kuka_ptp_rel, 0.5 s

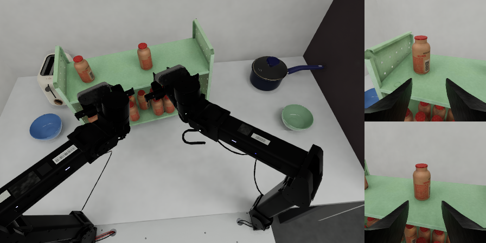R joints 47 85 79 3 24 0, 389 -3 345, 91 40 -10, 40 -92 -1, 44. L joints -44 74 68 -9 -68 -16, 352 189 339, 90 42 -12, 42 -91 2, 43. Camera -118 -33 843, 54 -3 -84, -9 -100 -2

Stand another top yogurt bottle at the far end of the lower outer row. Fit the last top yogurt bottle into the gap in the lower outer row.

R: PTP_REL {A1 -2.17, A2 15.71, A3 22.25, A4 -6.62, A5 -1.40, A6 -0.05}
R: GRIP(43.4)
L: PTP_REL {A1 13.01, A2 5.80, A3 7.56, A4 3.21, A5 11.56, A6 5.54}
L: GRIP(42.6)
